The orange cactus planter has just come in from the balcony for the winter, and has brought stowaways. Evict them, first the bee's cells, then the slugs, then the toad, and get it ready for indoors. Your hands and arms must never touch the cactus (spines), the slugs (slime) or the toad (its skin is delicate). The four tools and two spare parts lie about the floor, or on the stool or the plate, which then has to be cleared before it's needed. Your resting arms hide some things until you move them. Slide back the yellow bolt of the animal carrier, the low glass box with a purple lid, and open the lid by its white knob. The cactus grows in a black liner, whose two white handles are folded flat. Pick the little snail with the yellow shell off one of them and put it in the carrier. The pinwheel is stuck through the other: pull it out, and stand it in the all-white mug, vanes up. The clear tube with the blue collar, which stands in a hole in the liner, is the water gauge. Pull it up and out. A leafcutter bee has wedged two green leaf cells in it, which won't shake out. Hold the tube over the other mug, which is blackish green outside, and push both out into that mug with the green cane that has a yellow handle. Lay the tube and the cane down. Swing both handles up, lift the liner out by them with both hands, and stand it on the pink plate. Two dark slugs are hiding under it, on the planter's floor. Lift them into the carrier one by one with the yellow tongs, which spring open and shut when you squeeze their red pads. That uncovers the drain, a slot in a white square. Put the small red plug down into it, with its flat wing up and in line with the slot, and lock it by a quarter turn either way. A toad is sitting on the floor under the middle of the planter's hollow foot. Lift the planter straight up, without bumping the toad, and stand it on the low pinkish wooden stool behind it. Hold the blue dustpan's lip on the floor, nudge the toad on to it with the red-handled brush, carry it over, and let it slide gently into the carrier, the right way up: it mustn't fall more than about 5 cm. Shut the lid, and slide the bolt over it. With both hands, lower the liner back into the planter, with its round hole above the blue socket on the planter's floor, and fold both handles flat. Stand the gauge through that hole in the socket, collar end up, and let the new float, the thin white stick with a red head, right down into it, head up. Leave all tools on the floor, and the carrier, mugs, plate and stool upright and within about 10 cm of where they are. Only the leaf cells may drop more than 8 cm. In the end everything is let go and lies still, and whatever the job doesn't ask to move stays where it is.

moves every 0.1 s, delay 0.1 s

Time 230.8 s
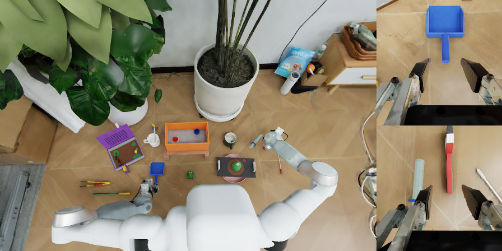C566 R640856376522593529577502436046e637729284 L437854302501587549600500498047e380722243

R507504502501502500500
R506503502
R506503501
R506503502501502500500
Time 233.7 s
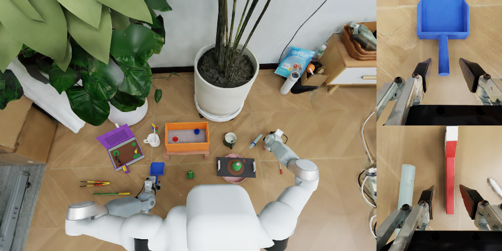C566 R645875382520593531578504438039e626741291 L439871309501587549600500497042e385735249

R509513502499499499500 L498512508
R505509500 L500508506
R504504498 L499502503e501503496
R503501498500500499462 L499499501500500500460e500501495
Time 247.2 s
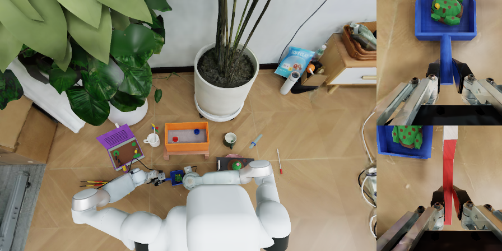C566 R499863305496600503595502532014e588761299 L453873312544589510520501402017e388735260

R506494501e505491508
R505495502
R503497500
hold
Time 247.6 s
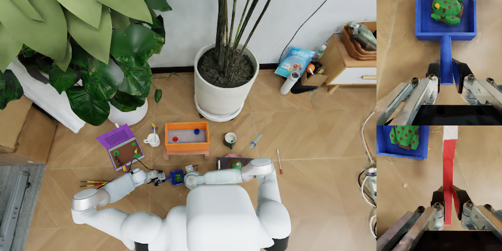C566 R501861306497600503595502532014e590759301 L453873312544589510520501402017e388735260

hold
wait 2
R513504506505496502490 L500500500501500495490
R526508512510493505490 L499501500502500490490
R524507506507495503490 L495502500501499494490
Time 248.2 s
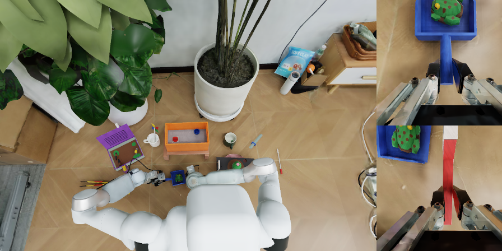C566 R505863309492599511593503537014e595757300 L454873311550586510519501402017e388736259

R522506505507495503490 L494501502501499494490
R523506512510492505490 L500497503502500490490
R524507506506495502490 L497500502502500494490
R523507506507495502490e523494488 L498486502501499496490
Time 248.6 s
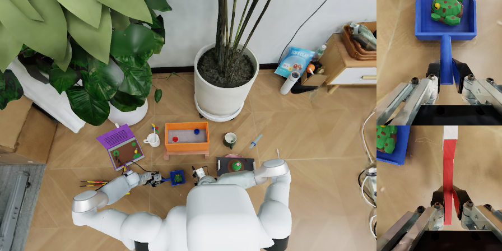C566 R514865312487597520590503544014e607754297 L451873311557581512520501402017e387735258

R522507512511493505490e529492484 L504468503501500495490
R525509503506496502490 L502474504501500497490
R514519498502498501490 L504474506502500497490
R504528502502498502490 L505470503501499497490
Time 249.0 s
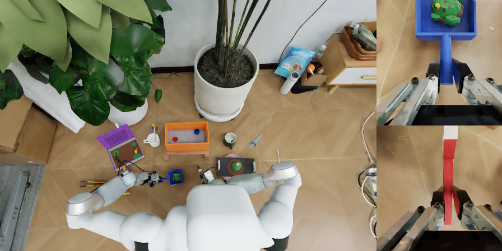C566 R519867316479593529586503551014e613752293 L451864311560579512520500402017e385731255

R509531501502499500490 L502472505502499497490
R506521500 L500470507502497497490
R501514499 L495465506501494498490
R500510500 L492468507501494499490
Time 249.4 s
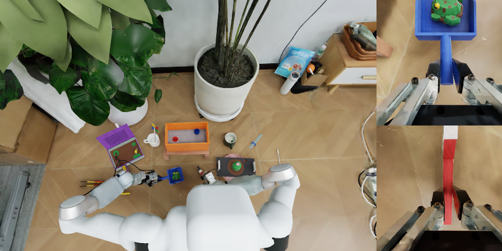C566 R521876316479593530586503551014e612754292 L448853311561578516525501403017e382724250

R501506500 L486478510501493499490
R500503500 L477485512501492499490
L473489512501492500490
R500502500500500500514 L471494512501492500490
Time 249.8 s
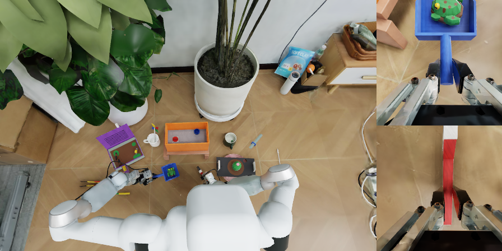C566 R522877316479593530586502551014e611755292 L440847314559577523535501406017e379718245

R500502500500500500514 L469496513501492499490
R500501500500499500512 L469499511501493500490e499500492
R500501500500499500512 L467499511500493500490e499500492
R500501500500500500509e502502496 L467498512500492500490
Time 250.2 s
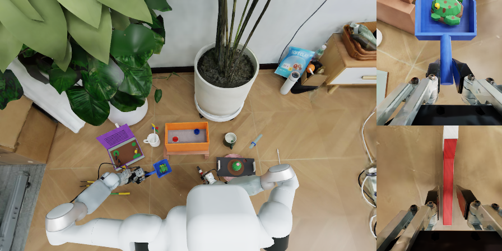C566 R521878316479593530586503552028e612755292 L429846317557577528544500410017e379716243

R501500501500500500506e502502496 L468499513501492500490
L468499511501493500490
L467499511501492500490
L468499512501493500490
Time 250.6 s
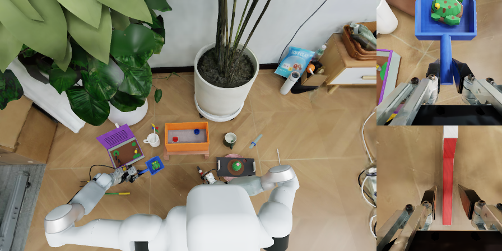C566 R522878316479593530586503552034e613755291 L416846321554577535554501416017e379716242

R502486497 L468499511501493500490
R504472493 L466499513501492500490
R502469493 L471499511500493500490
R500468495 L470500511500493500490
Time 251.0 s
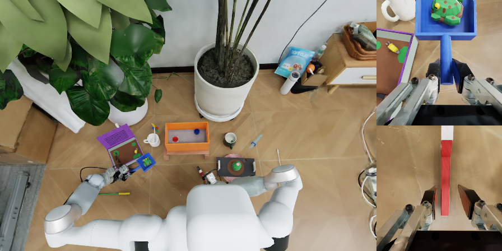C566 R523870314479593530586502552034e616752291 L403846324549577540563501422017e379716242

R500465496 L468499513501492500490
R499467498e514492493 L470499512501492500490
R498467498e513493492 L470499511501493500490
R500466497 L469500512501493500490
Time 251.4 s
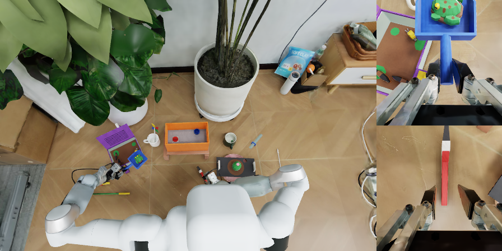C566 R524858313479593530586502552034e621748290 L391846327545577545570501429017e379717242

R499468497 L470499512501493500490
R498481500 L469500512501492500490
R499493501 L467501513501492500490
L470501511500493500490e503514501
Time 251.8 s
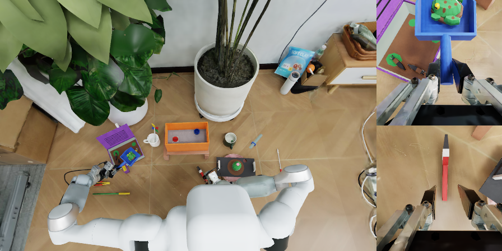C566 R524850312479593530585503552034e624746289 L378846330540577550578501437017e380720244

L471506511501492500490e505517502
L474509512502492500490
L478511508500493500490
L484506507500495500490
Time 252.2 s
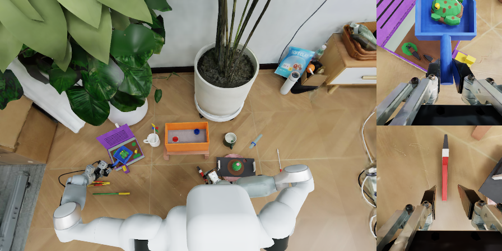C566 R524850312479593530585503552034e624746289 L368850333534577553584501445017e381726245

L491508506501496500490
L496510506501497500490
L499511504501497499490
L498508504
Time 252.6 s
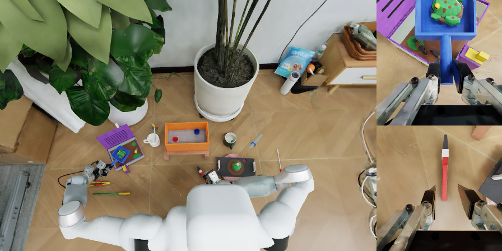C566 R524850312479593530586503552034e624745289 L365854334532577555586501449017e383730247

L497507503501498500490
L498506504
L499506504501498500490
L499506504
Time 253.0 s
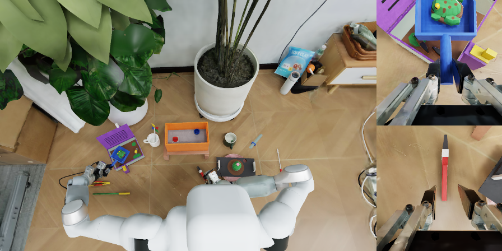C566 R524850312479593530586503552034e624745289 L364857334530577556587501451017e384733248

L500504503
L501501503
L501499503
L502499504
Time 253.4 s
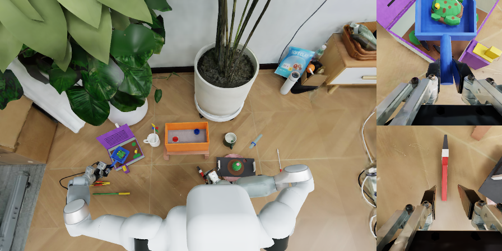C566 R524850312479593530586503552034e624745289 L363858334530578556588501452017e384733249

L502499504
L503499504
L502499504
L502498504
L502498504
L502498503
L502499503
L502498504
L502498504
L502498504
L502499504
L502499503
L502499503
L502499503
L501499503
L501499502
L502499502
L502499503
L502499503
L501499502
L501499502
L501499503
L502499505496498503490
L503500506490498505490
L508497510489500505490
L507497512489500506490
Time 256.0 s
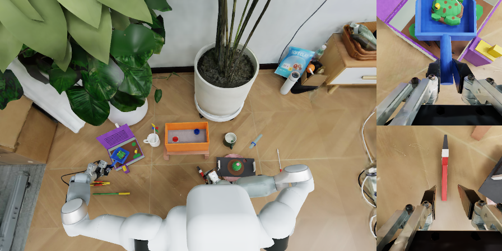C566 R524850312479593530586503552034e624745289 L364859335524585546589500454017e384731250

L506497510489499506490
L506496511490499506490
L506498511491500505490
L507499512492501505490
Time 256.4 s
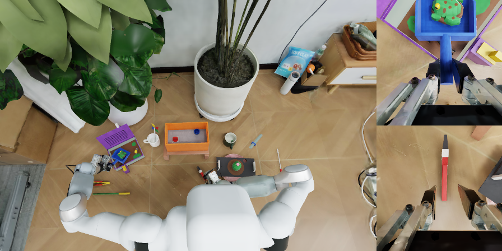C566 R524850312479593530586503552034e624745289 L364858337514594532589501455017e384728254

L508499511492501504490
L507499511492500504490
L505498510494500503490
L504497508496501502490
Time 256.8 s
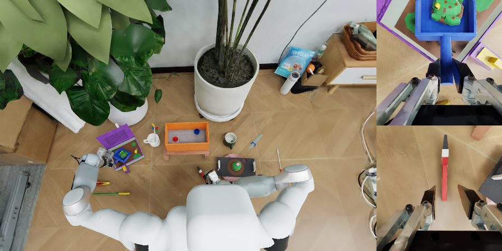C566 R524850312479593530586503552034e624745289 L366858340509598520589501455017e385729260

L501496505496500502490
L502496505496500502490
L504496506497500502490
L503497506497500502490
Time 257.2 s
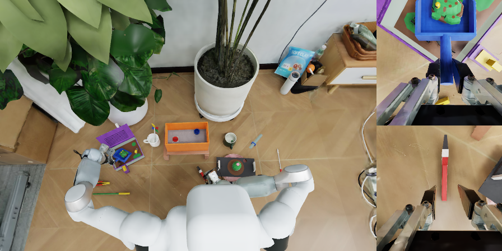C566 R524850312479593530586503552034e624745289 L366857340506599514589501455017e386729263

L503497506496501502490
L505497507496501502490
L503496506497500502490
L502496505497500502490
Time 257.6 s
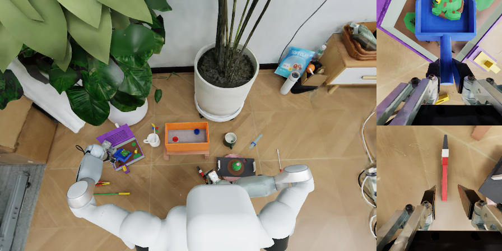C566 R524850312479593530586503552034e624745289 L367856341503600508589501455017e388729267

L501495503495500502490
L501494501495500502490
L499493501495500503490
L498493499495500503490
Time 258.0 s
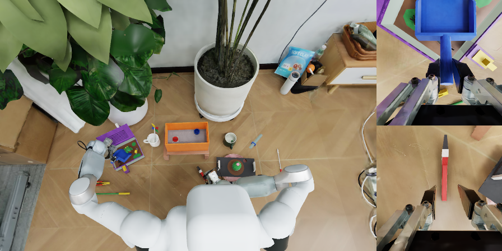C566 R524850312479593530586503552034e624745289 L366854340499600500589501455017e389728271

L501492501494501503490
L500490500493501504490e506491518
L500489501493500504490e508480527
L498488500492501504490
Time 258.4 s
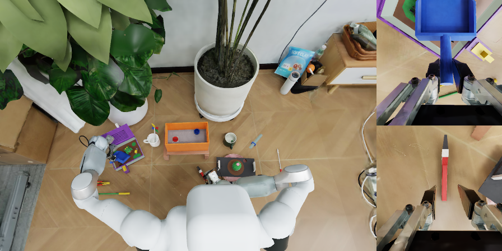C566 R524850312479593530586503552034e624745289 L368851340496600491589499455017e391724277

L493482499494501505490
L494477500496501504490
L494471499497502503490
L499468501497501502490
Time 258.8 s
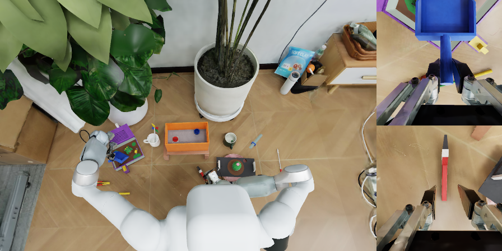C566 R524850312479593530586503552034e624745289 L366842339492598484589500455017e393711285

L500460502e504453511
L498453501
L497469500
L499489500
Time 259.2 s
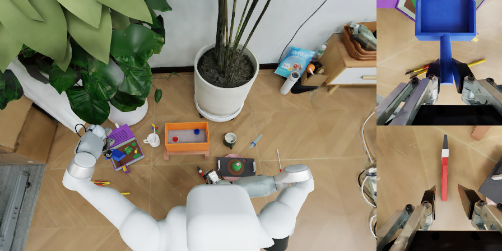C566 R524850312479593530586503552034e624745289 L366827340490598483589501455017e394698288

L501500498
hold
hold
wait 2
R508491508500503500511 L514500494504497499490
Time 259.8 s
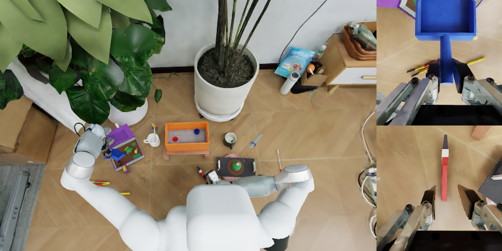C566 R524850312479593530586503552034e625744289 L366827340490598483589501454017e394694287

R515481517501505500511 L527500487507494499490
R518475525502506500508 L534501479506494499490e493470484
R511483515501503500500 L524501484503497499490e499480494
R511483515502504500500 L523501485504496499490
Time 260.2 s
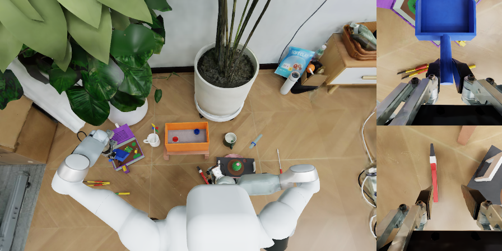C566 R530843319481593532589502546044e629740288 L377828335493599491593503462017e391688282

R515480517501505501500 L525502486506494500490
R519476524502506501500 L537504481507493498490
R512484517502504500500e510492492 L527502489505496498490e497490491
R513485514501503500500e510493490 L527504489505496498490e501489497
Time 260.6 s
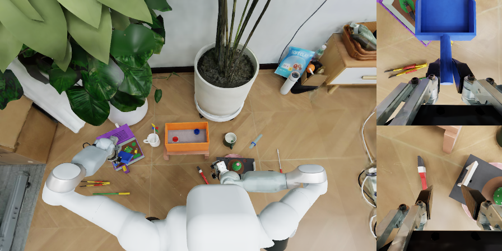C566 R536835326483592536592501540044e634734285 L387829329495600499596505472017e387686274

R519483514500505501500 L525506488506495500490
R525479521502506501500 L535510479506493498490
R514486514502504501500 L524506486504496499490
R518490511501504500500 L525506489505496499490e502495502
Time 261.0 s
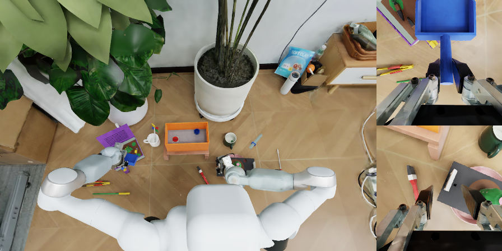C566 R544829332485591538594501534044e639730281 L396832324494600506598507480017e386684270

R525490511501505500500 L527508491507494499490e501498502
R533487516502506500500 L532512479506494499490
R520492510501504501500 L522509485504496499490
R522495508501504501500 L524509485504496498490
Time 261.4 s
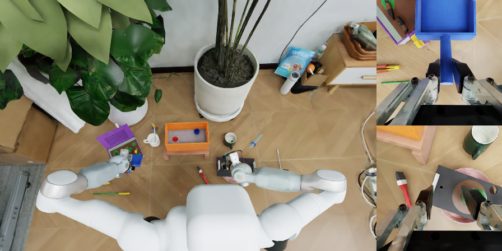C566 R554826337488591540596501528044e644724276 L406835320494599515599508488017e385686269

R528497507501505501500 L526510489507494499490
R538497509501506500500 L534514480506493498490
R524498506501504500500e508494483 L524509485503496499490
R526500505501504499500e507495482 L523510486504495499490
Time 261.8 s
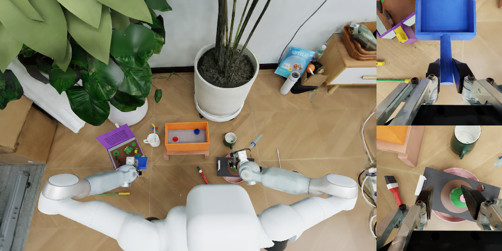C566 R565824340489590542598502521044e648719269 L416839315493597523600508497017e384691269

R530503502501505500500 L525513488507493499490
R540503503501506500500 L534517479506493498490
R526502502501504500500 L523511486503496499490
R526504498501505500500 L522513487503497499490e503521509
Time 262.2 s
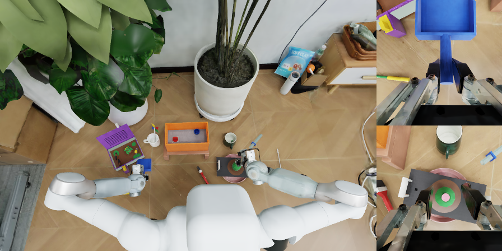C566 R577825341492590543599501515044e651715262 L425844311492595530600506507017e385698273

R529507494501505500500 L523516489507494499490e507529513
R539510491500506499500 L531521481506493498490
R525508493500504500500 L522514485503496499490
R523509489501504500500 L521514488504496499490
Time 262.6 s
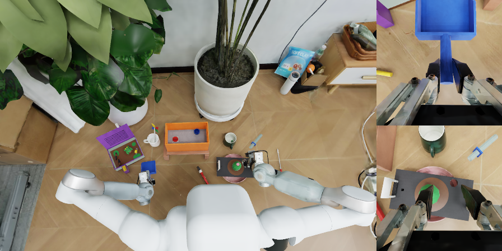C566 R588827339495589545600502509044e653710256 L434850307490592538599504516017e389709278

R525512484501505500500 L523518489507494500490
R533516478500506500500 L529524483506494499490e515550506
R521511486500504500500 L518517488503496499490e503536491
R521512484499504499500 L510521492502496499490
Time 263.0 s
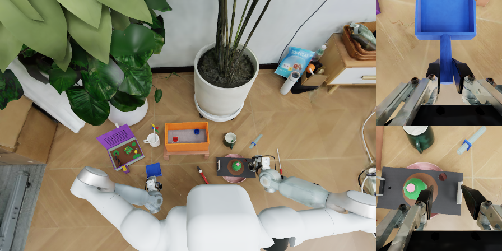C566 R598831333497588547600502502044e654707252 L443857302487589544597502524017e394723282

R522513481500505500500 L507528497503497500490
R529517475500506500500 L510535494503498500490e511541490
R520513482500504500500 L505522496e501530480
R509507491 L499522497
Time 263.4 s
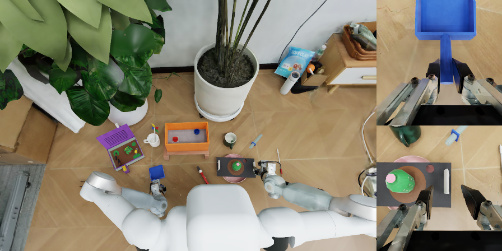C566 R607835327500588548600503495044e654705249 L446867301487587547596500527017e396734279

R501502499 L498526501
L499520501e503517489
L499507501e498509488
L498501500500498501516
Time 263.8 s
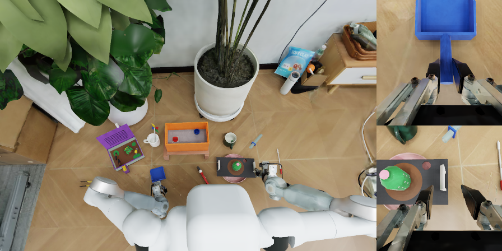C566 R607835326500588548600503495044e654704249 L446873301486587547596500527017e397740276

L498501500500499501516
L500501500500500500514
L500501500500500500506
hold
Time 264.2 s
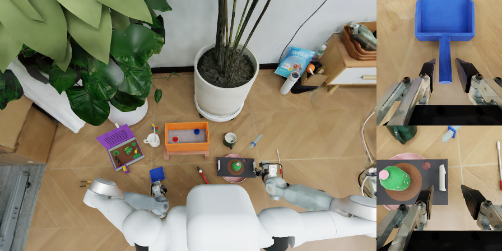C566 R607835327500588548600503495044e654704249 L446873301486587547596501528031e397740275

hold
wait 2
L500487498
L501475496
L503472496e483488480
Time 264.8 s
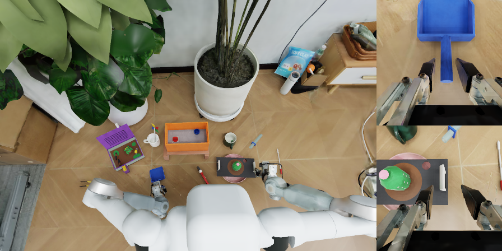C566 R607835327500588548600503495044e654704249 L445869301485587547596502528031e395739273

L504484497e487495478
L502488496
L502486497
L501486497
